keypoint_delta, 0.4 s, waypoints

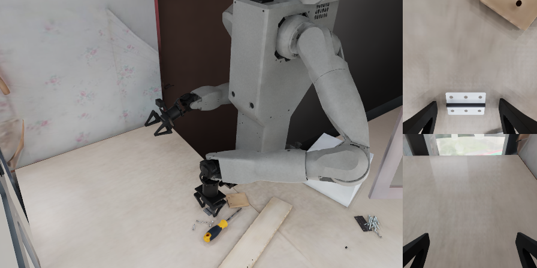R -220 818 1235, -77 35 -53, -55 3 83, 89. L 30 957 886, -3 100 -3, 65 0 -76, 63. Camera 969, 0 56 83, 100 0 0

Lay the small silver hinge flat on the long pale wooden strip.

L500500501496500501503501495
